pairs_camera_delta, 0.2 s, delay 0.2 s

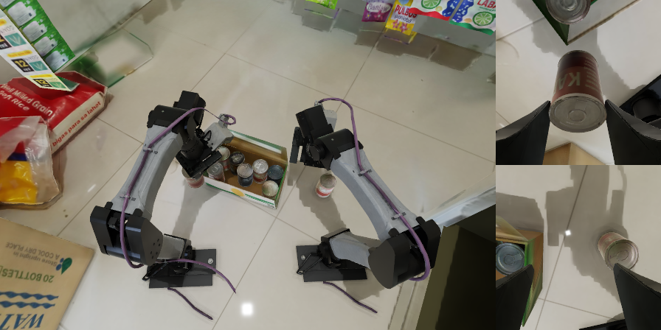R 190 -16 840, 13 -8 99, 98 17 -12, 82. L -157 11 808, 14 34 93, 60 72 -35, 53. Camera 900, -2 -48 -88

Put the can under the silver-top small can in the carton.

R: position x=+37 y=+21 z=+2 rotation rx=-9.1 ry=-6.2 rz=-10.1 grip=+1 | L: position x=+56 y=-24 z=-10 rotation rx=+2.1 ry=+5.6 rz=+7.7 grip=-14
